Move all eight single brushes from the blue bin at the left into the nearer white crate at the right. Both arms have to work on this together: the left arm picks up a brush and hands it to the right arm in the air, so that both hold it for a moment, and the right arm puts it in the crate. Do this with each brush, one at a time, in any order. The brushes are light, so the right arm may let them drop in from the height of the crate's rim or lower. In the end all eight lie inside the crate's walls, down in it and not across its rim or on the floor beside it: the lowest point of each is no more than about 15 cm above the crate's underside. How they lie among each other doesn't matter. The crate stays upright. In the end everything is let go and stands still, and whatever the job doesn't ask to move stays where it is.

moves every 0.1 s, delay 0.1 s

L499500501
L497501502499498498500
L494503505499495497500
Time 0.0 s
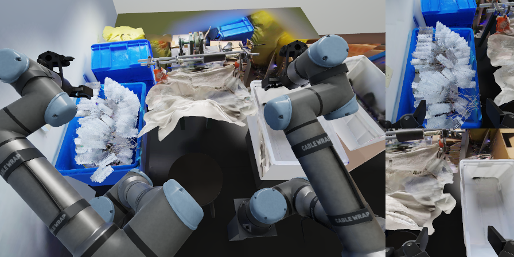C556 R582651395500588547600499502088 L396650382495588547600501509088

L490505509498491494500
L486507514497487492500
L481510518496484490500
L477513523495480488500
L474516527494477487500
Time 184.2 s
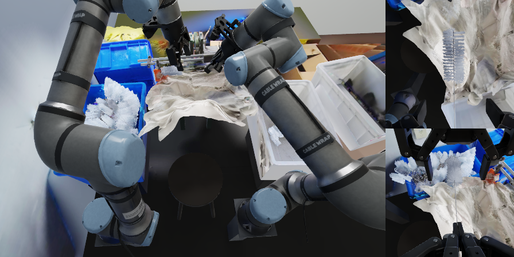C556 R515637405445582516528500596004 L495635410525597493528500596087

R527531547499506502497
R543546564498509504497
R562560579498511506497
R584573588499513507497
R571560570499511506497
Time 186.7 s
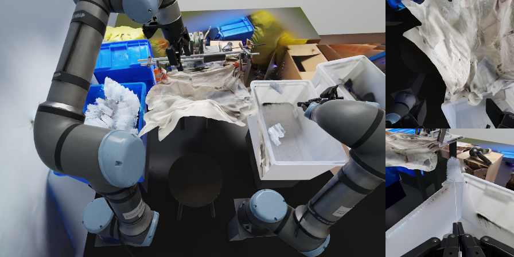C556 R646722431447557563577501564004 L495635410525597493528500596087

R549533461505509502497
R532523473504506501497
R519514483502503501497
R509509491
R504505495
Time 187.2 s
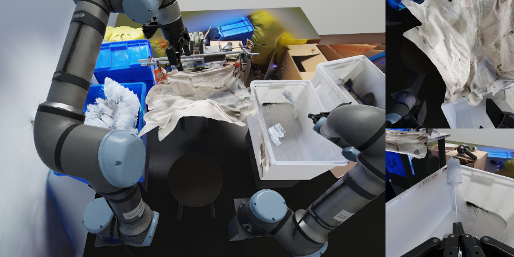C556 R658729421451553569581500558004 L495635410525597493528500596087

R502504497
R501503498
R500502499
R500502499
hold
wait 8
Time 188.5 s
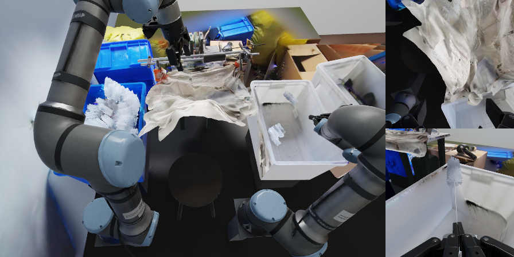C556 R658730420451553569581500558004 L495635410525597493528500596087

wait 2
R500505500495500496497
R501511500490500492497
R501516500486500489497
R500518500483500486497
R501520500482500485497
R501520500481500485497
R501520500481500484497
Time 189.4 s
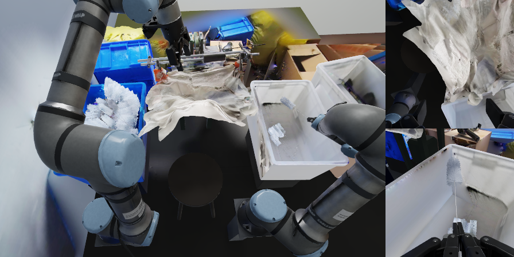C556 R658736420458569558581500558004 L495635410525597493528500596087

R502520500480500484497
R502520500480500484497
R502520500480500484497
R502520500480500484497
R502519500480500484497
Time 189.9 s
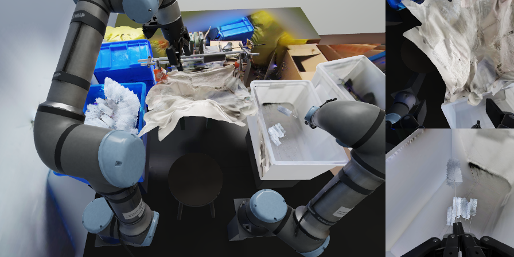C556 R658744419470586541581501558004 L495635410525597493528500596087

R502519500480500484497
R502519500481500484497
R501513500486500488497
R501508501490500491497
R501503501495500495540
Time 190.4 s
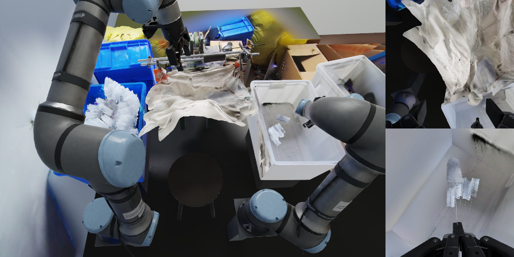C556 R659750419483596523581500558004 L495635410525597493528500596087

R501500502497500497540
R500499502499500499540
R500499502500500499540
R500493502501500500540
R500488502502500501540
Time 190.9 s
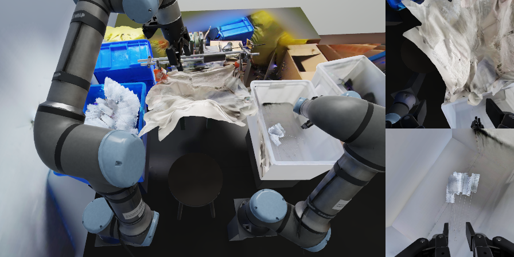C556 R659750419485597521581500558044 L495635410525597493528500596087

R500483502504500502540
R500478502505500503540
R501476502505500503538
R501475502505500503525
R501475501505500503510
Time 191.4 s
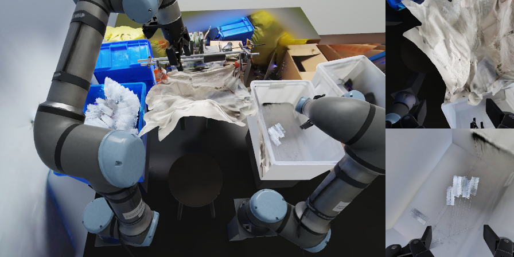C556 R659745419482595524581500558083 L495635410525597493528500596087

R501475501505500503505
R500474501505500503500
R500474502505500503500
R500474502505500503500
R500474502506500503500
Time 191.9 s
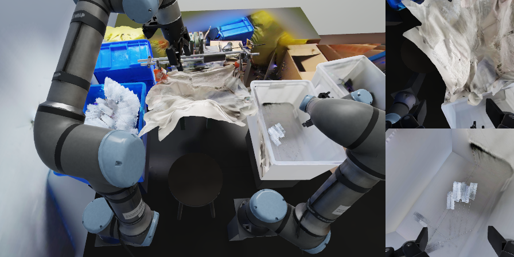C556 R658739419479593529581500558088 L495635410525597493528500596087

R501474502506500503500
R501474502506500503500
R501480501504500503500
R501485501503500502500
R501490501
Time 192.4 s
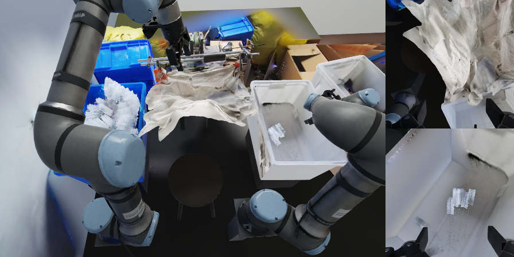C556 R658733419476591534581500558088 L495635410525597493528500596087

R501494501
R500495501
R500496501
R500496501
R501497501
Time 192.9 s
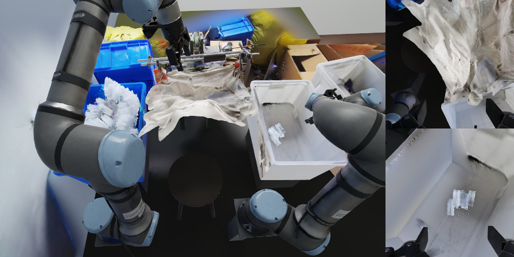C556 R658732419475591534581500558088 L495635410525597493528500596087

R501497501
R501497501
R501498501
R501498501
R500498501
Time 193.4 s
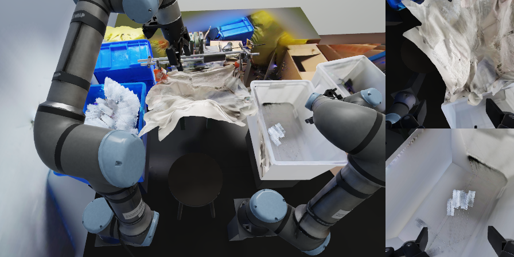C556 R659731419475591534581500558088 L495635410525597493528500596087

hold
hold
hold
hold
hold
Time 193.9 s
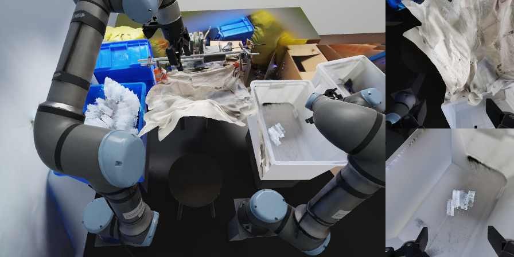C556 R659731419475591534581500558088 L495635410525597493528500596087

done
